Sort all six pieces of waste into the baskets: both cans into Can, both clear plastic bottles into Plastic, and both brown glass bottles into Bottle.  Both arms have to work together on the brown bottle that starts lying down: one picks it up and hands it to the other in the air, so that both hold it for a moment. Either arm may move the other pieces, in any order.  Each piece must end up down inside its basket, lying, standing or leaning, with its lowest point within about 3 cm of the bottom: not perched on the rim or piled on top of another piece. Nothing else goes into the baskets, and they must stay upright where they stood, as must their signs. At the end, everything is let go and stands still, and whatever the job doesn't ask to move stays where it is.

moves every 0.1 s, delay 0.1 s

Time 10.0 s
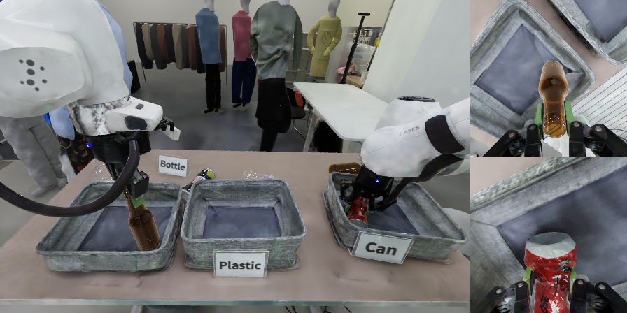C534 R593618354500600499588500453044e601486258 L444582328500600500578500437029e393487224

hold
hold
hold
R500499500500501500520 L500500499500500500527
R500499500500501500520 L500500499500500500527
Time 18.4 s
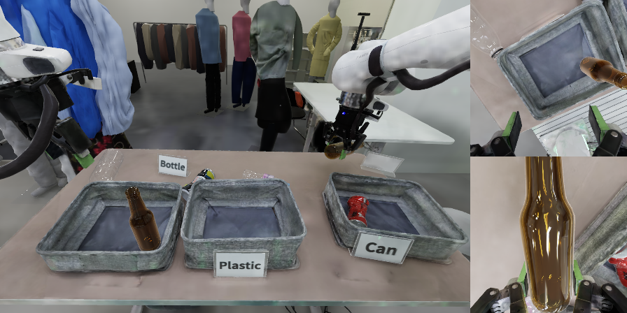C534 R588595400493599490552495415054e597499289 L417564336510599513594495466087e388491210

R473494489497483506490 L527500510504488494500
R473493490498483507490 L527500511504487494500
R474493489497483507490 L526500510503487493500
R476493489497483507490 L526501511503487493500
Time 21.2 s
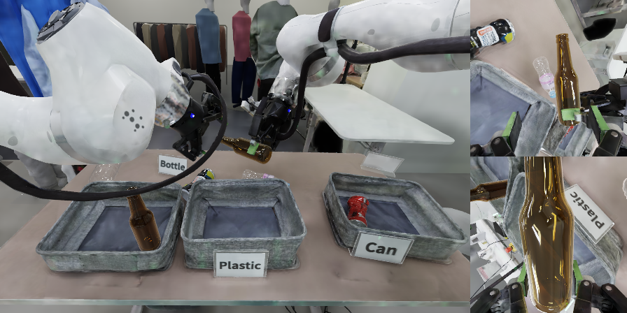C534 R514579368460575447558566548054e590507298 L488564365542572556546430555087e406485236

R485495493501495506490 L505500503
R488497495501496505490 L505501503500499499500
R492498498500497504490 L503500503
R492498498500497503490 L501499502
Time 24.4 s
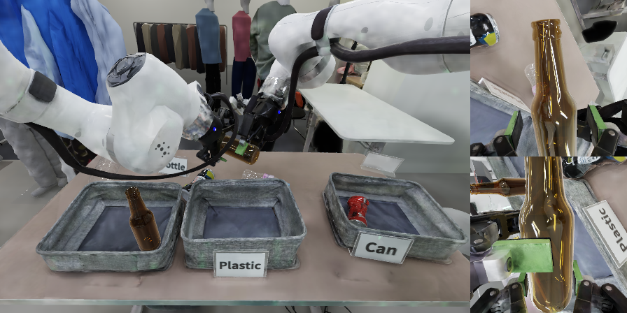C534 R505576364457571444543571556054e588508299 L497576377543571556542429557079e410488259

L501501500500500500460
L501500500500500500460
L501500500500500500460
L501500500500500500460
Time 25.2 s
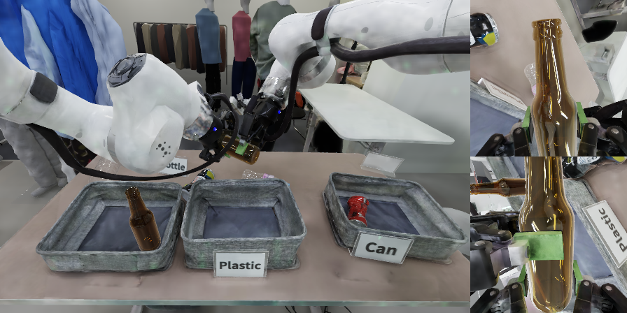C534 R505576365457571444543571556058e588508299 L497576377543571556542429557054e410488259

R501500501500500499526
R503497503499500499517 L498499501
R505494506500500500508
R508489512 L494495496499499500490
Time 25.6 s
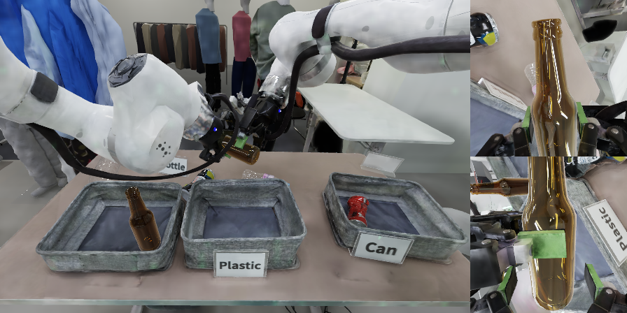C534 R505575365457571444543571556087e588509299 L497576377543571556542429557054e410488258

R510487515 L487491493498499501490
R510496518501499498500 L476494487495498502490
R509507520503498497500 L471500483492498503490
R506517520506497496495 L468506483490497503490
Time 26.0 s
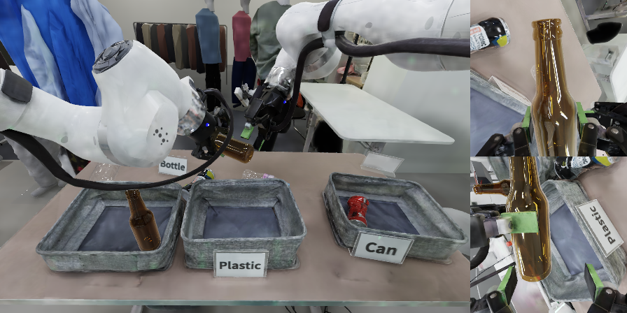C534 R509572371458572445543570557087e589511302 L491574374541574553542433561054e409487251

R506518519509497496495 L469506484489497503490
R506518518511497495492 L470507483489497504490
R505519517511496494500 L470508483489497504490
R505520515511496493494 L469508484489496504490
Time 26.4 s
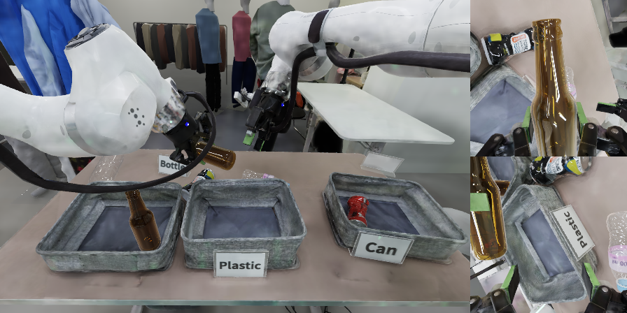C534 R512579379465581453544559567080e586514304 L478577367535583543542445573054e408486242

R504520516511496493500 L469509484489495505490
R504520516511495494500 L469509484489495505490
R505520515511495494500 L470509484489496505490
R504520515511496493500 L469509484488496505490
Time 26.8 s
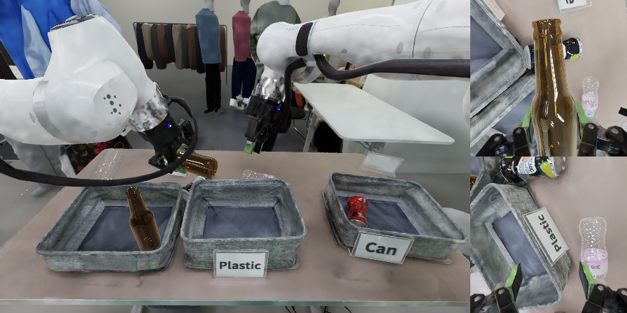C534 R513587385475590464544544579076e583514303 L466581361527591531540460583054e407486237

R505521515511496493500 L469510484488495506490
R504520515510495493500 L471509484489495506490
R505521515510495493500 L471509485489495506490
R504519514509496494500 L471511485489495506490
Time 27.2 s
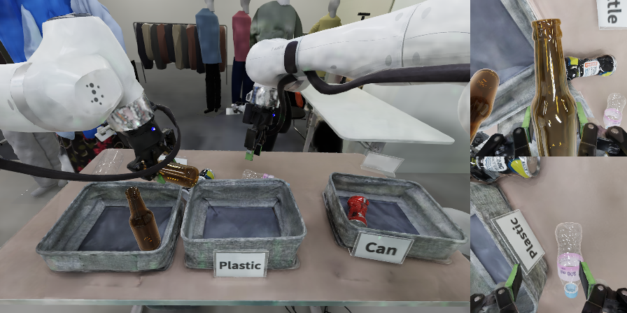C534 R515595391487596476542527587076e581514302 L453586354518597517536478591054e407486235

R503517512507497495500 L471511485489495506490
R503513509505498497500 L473513485490496506490
R502510509504498497500 L472514486490496506490
R501506505 L473516487491495506490
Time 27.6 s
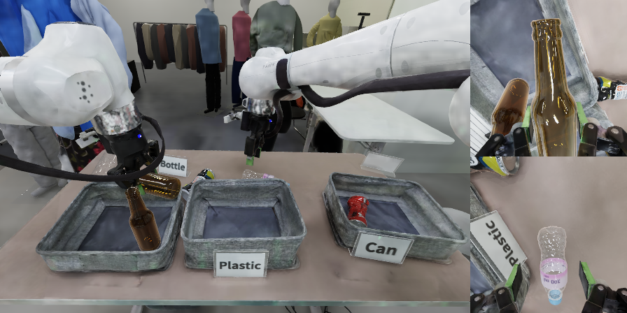C534 R516601395494599485540517590076e579515302 L442591348508600503531495595054e407485237

R500502502 L474518487491496506490
L477521488492496506490
L478524489492496505490
L483528491494497504490
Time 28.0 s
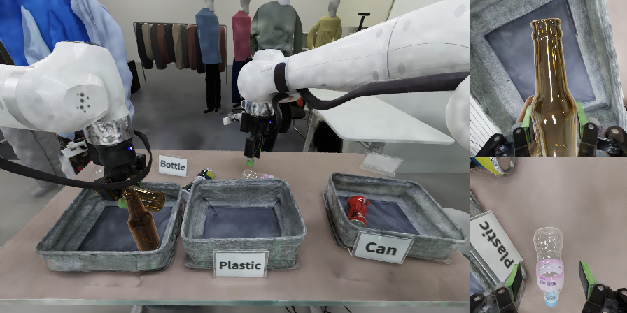C534 R516602396495599486539515591076e578516302 L431599343500600491524509597054e406485241

L488527493496499503490
L494518497
L497515499
L499514499
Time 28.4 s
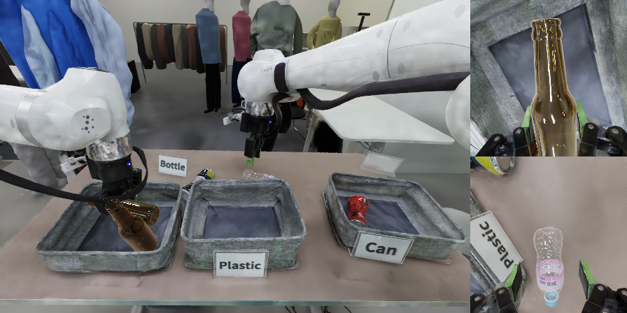C534 R516602396495599486539515591076e578516302 L427608341497599486522514596054e405486247

L500517499
L500514499
L499509500
L499507500
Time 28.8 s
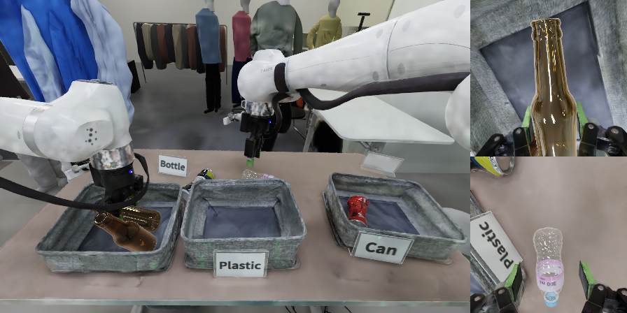C534 R516602396495599486539515591076e578516302 L427614340497599486522514596054e405486250

L499507500
L499508499
L500509499
L500507499
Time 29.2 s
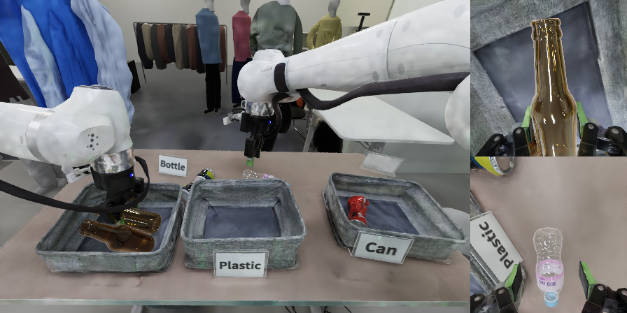C534 R516602396495599486539515591076e578516302 L427617341497599486522514596054e404486252

L500504499
hold
hold
hold
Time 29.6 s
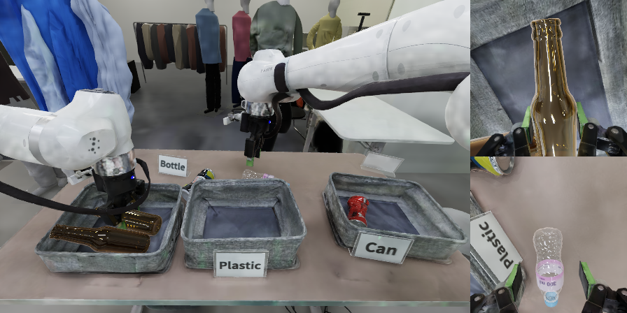C534 R516602396495599486539515591076e578516302 L427618341497599486522514596054e404486253

hold
hold
hold
hold
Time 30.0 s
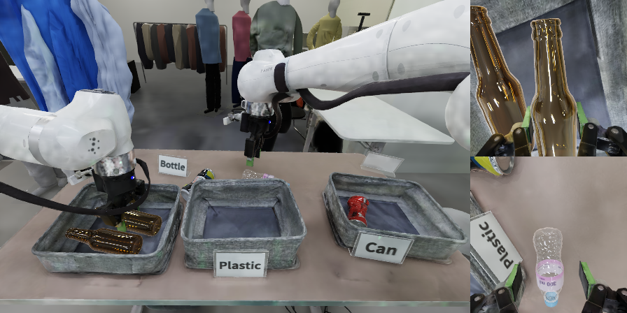C534 R516602396495599486539515591076e578516302 L427618340497599486522514596054e404486253

R500507498 L500500500499499500514
R500514496 L500499500499499500512
R499524494500499501500 L500499501500500500512
R499528494 L500500500500500500506
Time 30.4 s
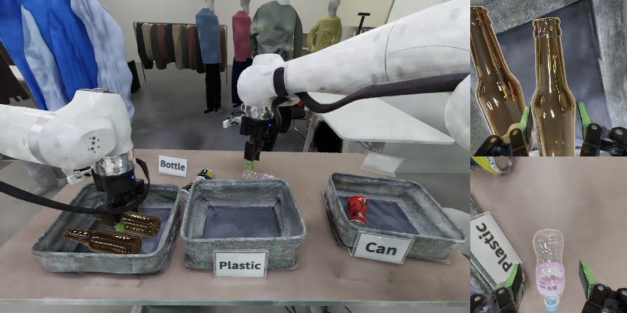C534 R516606395495599486539515591076e578516302 L427618340497599485522515596063e404486253

R499529495 L500493501
R499527495 L501485502
R499518497 L500471505500502499500
R500511498 L499465506500503499500
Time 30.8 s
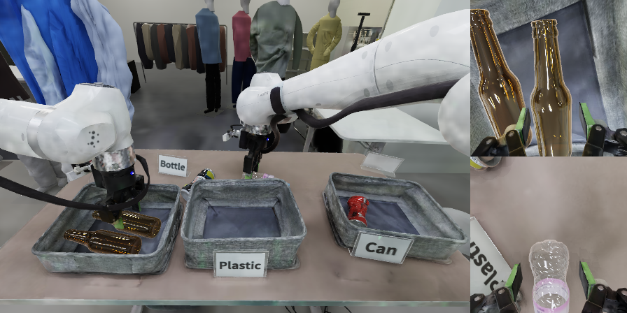C534 R516618393494599486538515591076e578517303 L427614341496599486522515596066e404486251

R500505499 L498470505500502499500
R500504498500500500460 L495474509500507499500
R500503499500500500460 L492475513500513497500
R500501499500500500460 L492479512500510498500
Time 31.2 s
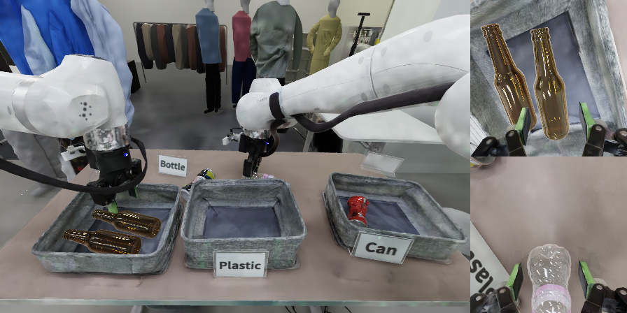C534 R516620393494599486538515591069e578517304 L425602345497599487531513594066e405485246

R501500500500500501460 L489484512500510498506
R500500499500500501460 L486487516501513498506
R500500499500500500460 L479486524502515498516
R500500499500499500460 L477490525501515498511
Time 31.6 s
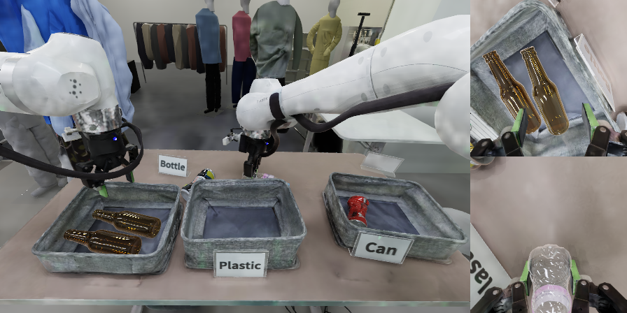C534 R516620393494599486538515591049e578517304 L420595351498599489548511587074e404485247

R500500499500500500460 L479496524501516498512
L477498524501516498500
L476499524502517498500
L478501524502517498500
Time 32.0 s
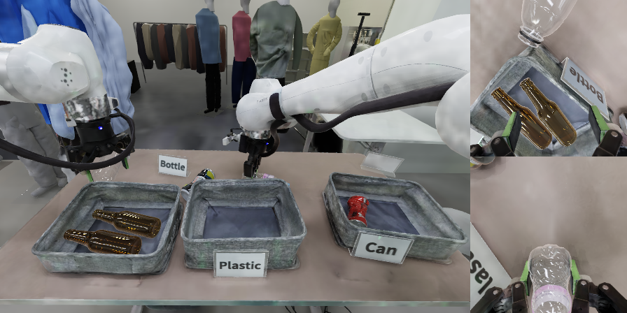C534 R516620393494599486538515591049e578517303 L410593361498600492568507573087e401486253

L478504524502516498500
L477505524502516499500
L477506524502516499500
L477505524501516499500
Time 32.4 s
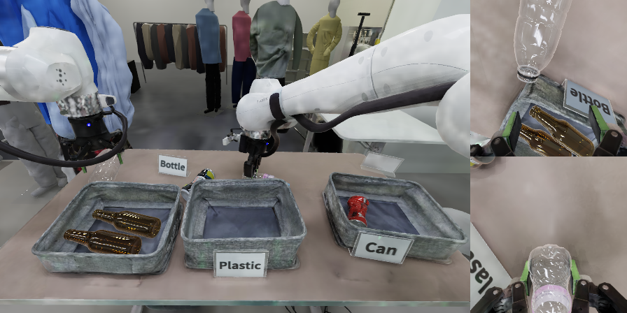C534 R516620393494599486538515591049e578517303 L401594370498600495584504555087e398487260

L477506523501515499500
L479505521501513499500
L486503514501508499500
L489502512501506499500
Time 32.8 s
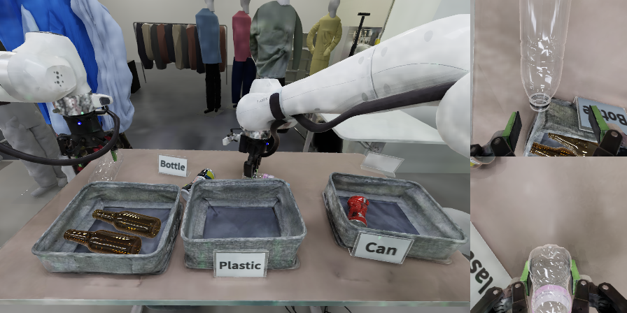C534 R516620392494599486538515591049e578517303 L392597379499600497593502537087e395490267

L490502511501506500500
L490503511501506500500
L492503509500505500500
L495501506500503500500
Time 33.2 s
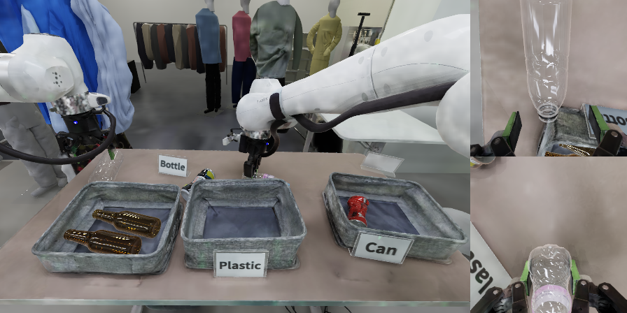C534 R516620392494599486538515591049e578517303 L388597383499600499596501529087e393491271

L494501505500502500500
L494501505500503500500
L494502506
L494502506500502500500
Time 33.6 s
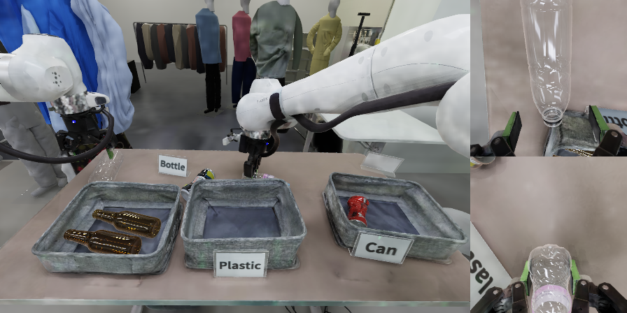C534 R516620392494599486538515591049e578517303 L386598385499600499597501525087e392492272

L496501504
L498500502
hold
hold
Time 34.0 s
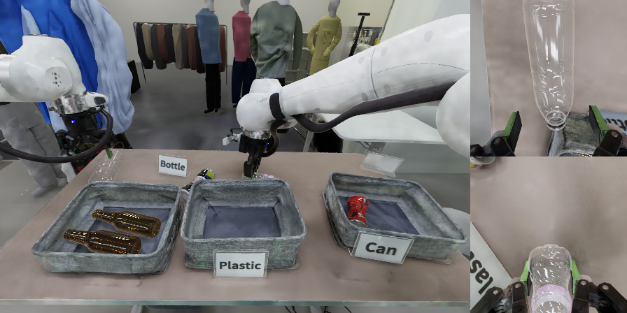C534 R516620392494599486538515591049e578517303 L385598386499600499597501524087e392492274

hold
R500491500 L500508501501501499500
R500482500 L500516501
R500469499 L500524500501501499500
R500464498500499500490 L500525500500502499500
R500467498 L500521500
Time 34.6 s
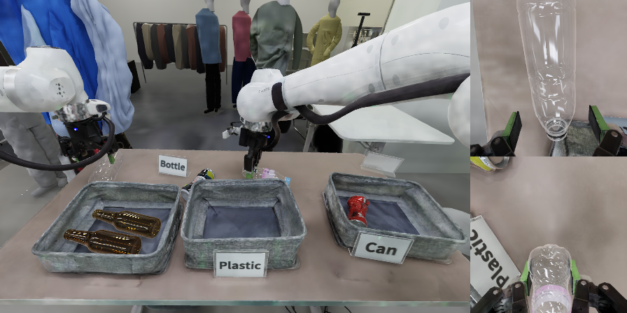C534 R515612393494599487538515591049e578514301 L385605386500600500598500522087e391493276

R498469495503497500490 L499519500
R496468493506495499490 L499518500
R495465491508495499490 L500519500
R497478493505497499490 L500512501
